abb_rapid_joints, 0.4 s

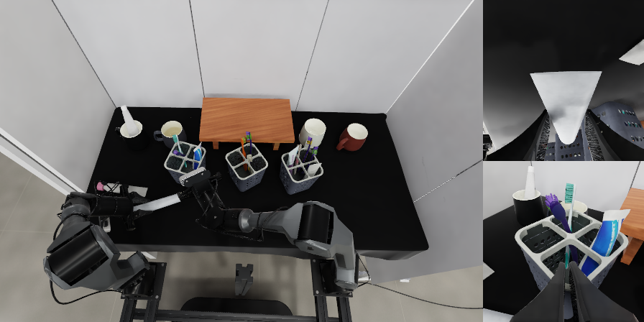R joints 72 116 -74 77 -43 -56, 289 152 141, 82 47 -32, 50 -87 1, 3. L joints 40 77 -32 -42 65 -41, 200 308 63, 27 -52 -81, 94 32 11, 34. Camera -95 10 883, 50 -2 -87, -1 -100 2
T_ROB_R: MoveAbsJ [72.0,116.2,-73.8,76.5,-42.7,-56.3], vmax, fine, tool0;
T_ROB_R: g_MoveTo 2.8;
T_ROB_L: MoveAbsJ [39.6,77.2,-31.5,-41.6,64.6,-41.5], vmax, fine, tool0;
T_ROB_L: g_MoveTo 33.7;

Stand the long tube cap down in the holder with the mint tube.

T_ROB_R: MoveAbsJ [71.9,116.4,-74.0,78.3,-41.7,-57.8], vmax, fine, tool0;
T_ROB_L: MoveAbsJ [34.3,70.9,-37.9,-39.1,66.4,-32.5], vmax, fine, tool0;
T_ROB_L: g_MoveTo 0.0;
